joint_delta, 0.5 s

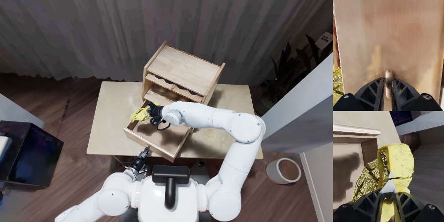R joints -142 72 140 -106 39 5 15, 437 127 300, 31 61 -73, 41 60 68, 11. L joints 132 -41 -64 -113 65 13 31, 281 139 89, 88 -46 -11, -10 5 -99, 10. Camera -24 10 1246, 45 2 -89, 5 -100 0

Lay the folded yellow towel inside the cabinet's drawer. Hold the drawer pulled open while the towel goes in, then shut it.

R330651473696471488468489 L500500500500500500500490
